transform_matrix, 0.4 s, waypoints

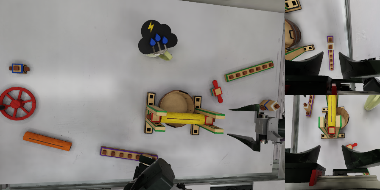R 334 -204 140, -2 83 -56, 100 -2 -6, 82. L 169 77 107, -14 -53 -84, -98 22 3, 55. Camera 449 208 702, -5 -17 -98, 4 -99 16
right matrix: 0.061 0.998 -0.021 0.334 0.565 -0.017 0.825 -0.204 0.823 -0.063 -0.565 0.140; gripper: 0.082
left matrix: -0.169 -0.975 -0.144 0.169 -0.819 0.220 -0.529 0.077 0.548 0.029 -0.836 0.107; gripper: 0.055

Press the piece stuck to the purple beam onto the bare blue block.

right matrix: 0.028 1.000 0.010 0.339 0.495 -0.022 0.869 -0.193 0.869 -0.020 -0.495 0.159
left matrix: -0.159 -0.983 -0.094 0.174 -0.853 0.184 -0.489 0.082 0.498 0.002 -0.867 0.089; gripper: 0.056
